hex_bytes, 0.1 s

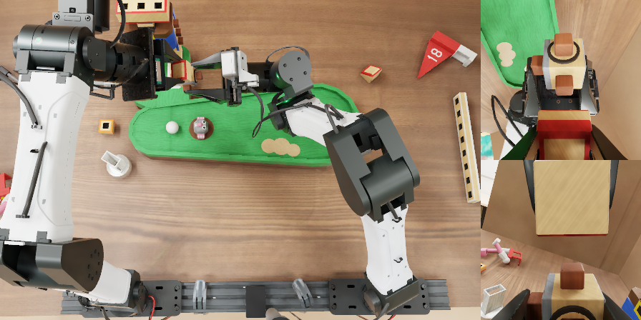R -98 674 353, -98 -15 -10, -5 -32 95, 43. L -111 612 336, 58 76 30, -3 -34 94, 31. Camera 907, -1 96 28, 100 1 0

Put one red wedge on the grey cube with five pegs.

82F7FC7FF8047F87FCB28800800800800800800CF2
